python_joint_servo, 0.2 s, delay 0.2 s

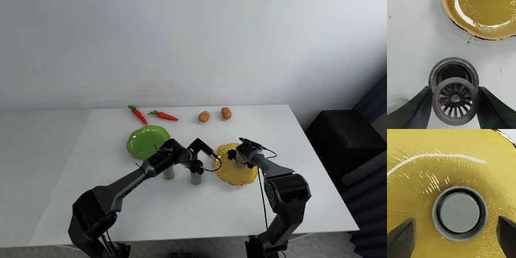R joints 9 102 -60 -21 38 54, 371 -289 48, 29 -18 -94, -51 -86 0, 77. L joints -48 102 -94 -1 61 1, 289 -43 189, 27 -31 -91, -76 -65 -1, 41. Camera -69 -17 854, 64 -3 -77, -5 -100 0
right.servo_j([0.154, 1.777, -1.043, -0.365, 0.661, 0.948])
right.gripper.move(0.077)
left.servo_j([-0.833, 1.779, -1.638, -0.017, 1.059, 0.021])
left.gripper.move(0.041)

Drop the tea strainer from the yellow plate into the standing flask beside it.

right.servo_j([0.137, 1.827, -1.027, -0.400, 0.598, 0.979])
left.servo_j([-0.830, 1.802, -1.643, -0.020, 1.016, 0.017])
left.gripper.move(0.036)
